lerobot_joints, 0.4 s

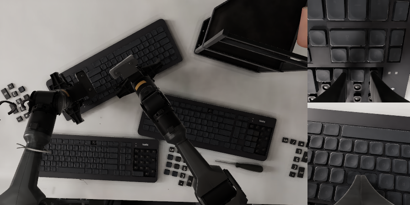R joints 41 147 -126 1 40 0, 491 96 25, 42 34 -84, 62 -78 0, 0. L joints -4 121 -81 -1 54 60, 396 281 26, -2 2 -100, -88 -48 1, 30. Camera 470 14 872, -10 2 -99, 3 -100 -2
{"right_j1.pos": 41.2, "right_j2.pos": 146.6, "right_j3.pos": -126.3, "right_j4.pos": 0.8, "right_j5.pos": 39.6, "right_j6.pos": 0.0, "right_grip.pos": 0, "left_j1.pos": -3.9, "left_j2.pos": 120.5, "left_j3.pos": -80.9, "left_j4.pos": -1.4, "left_j5.pos": 54.5, "left_j6.pos": 59.9, "left_grip.pos": 30}

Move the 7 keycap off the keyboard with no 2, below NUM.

{"right_j1.pos": 41.2, "right_j2.pos": 148.1, "right_j3.pos": -124.9, "right_j4.pos": 0.8, "right_j5.pos": 41.0, "right_j6.pos": 0.0, "right_grip.pos": 0, "left_j1.pos": -4.1, "left_j2.pos": 121.3, "left_j3.pos": -81.0, "left_j4.pos": -2.2, "left_j5.pos": 53.9, "left_j6.pos": 60.2, "left_grip.pos": 27}
